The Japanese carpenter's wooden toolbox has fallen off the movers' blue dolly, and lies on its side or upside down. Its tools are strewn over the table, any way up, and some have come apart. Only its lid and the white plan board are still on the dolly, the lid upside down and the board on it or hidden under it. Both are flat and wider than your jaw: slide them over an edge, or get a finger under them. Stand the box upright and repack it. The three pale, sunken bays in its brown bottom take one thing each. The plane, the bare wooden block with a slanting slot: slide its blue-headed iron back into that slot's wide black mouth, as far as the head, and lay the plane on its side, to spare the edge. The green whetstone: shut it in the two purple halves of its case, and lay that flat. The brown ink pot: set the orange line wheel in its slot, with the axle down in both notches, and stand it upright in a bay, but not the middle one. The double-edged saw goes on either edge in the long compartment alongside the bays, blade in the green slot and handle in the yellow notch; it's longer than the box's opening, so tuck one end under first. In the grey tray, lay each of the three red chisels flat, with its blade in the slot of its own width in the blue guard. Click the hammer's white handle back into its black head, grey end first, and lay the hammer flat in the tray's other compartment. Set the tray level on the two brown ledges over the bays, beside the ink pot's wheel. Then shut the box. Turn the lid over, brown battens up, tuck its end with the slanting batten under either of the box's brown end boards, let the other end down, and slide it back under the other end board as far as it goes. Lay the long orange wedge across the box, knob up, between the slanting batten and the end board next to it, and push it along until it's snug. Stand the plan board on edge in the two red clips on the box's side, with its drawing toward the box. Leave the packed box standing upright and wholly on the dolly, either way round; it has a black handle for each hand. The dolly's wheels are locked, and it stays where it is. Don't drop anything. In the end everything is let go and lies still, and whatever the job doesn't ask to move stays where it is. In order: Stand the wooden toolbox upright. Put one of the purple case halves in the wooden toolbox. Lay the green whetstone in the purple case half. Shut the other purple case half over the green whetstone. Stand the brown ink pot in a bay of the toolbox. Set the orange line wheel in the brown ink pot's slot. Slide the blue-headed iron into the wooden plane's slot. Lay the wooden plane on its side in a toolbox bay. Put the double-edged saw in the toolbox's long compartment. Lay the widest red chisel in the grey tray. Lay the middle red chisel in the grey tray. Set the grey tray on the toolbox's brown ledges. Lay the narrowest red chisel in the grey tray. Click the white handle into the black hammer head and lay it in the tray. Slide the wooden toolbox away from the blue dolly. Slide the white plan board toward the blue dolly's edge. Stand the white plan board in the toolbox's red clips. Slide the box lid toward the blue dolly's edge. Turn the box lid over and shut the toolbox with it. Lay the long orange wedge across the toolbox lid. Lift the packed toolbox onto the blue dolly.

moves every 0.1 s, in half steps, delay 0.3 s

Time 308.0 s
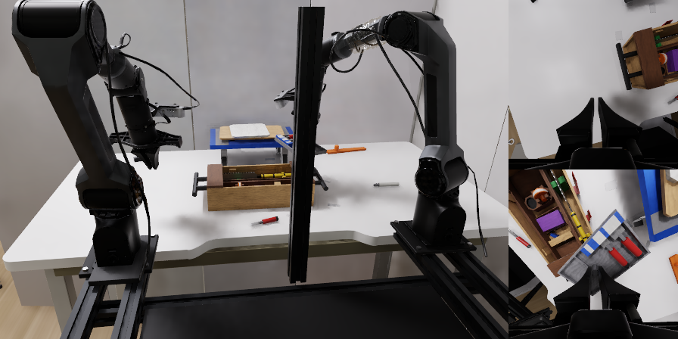C524 R528590488495600505526496596011 L436591456504594534599501487007

R474514478505450497490
R473516477505450497490
R471516478505450497490
R471518478505450497490
